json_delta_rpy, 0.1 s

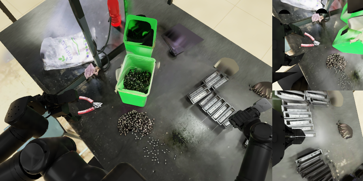R 632 -208 24, 28 -8 -96, -28 -96 0, 2. L 131 421 91, 28 -6 -96, -52 -85 -10, 74. Camera 145 39 991, 27 24 -93, 67 -74 0

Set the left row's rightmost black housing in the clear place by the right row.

{"right": {"position": {"x": -2.3, "y": -0.2, "z": 7.0}, "grip": 0.00}}
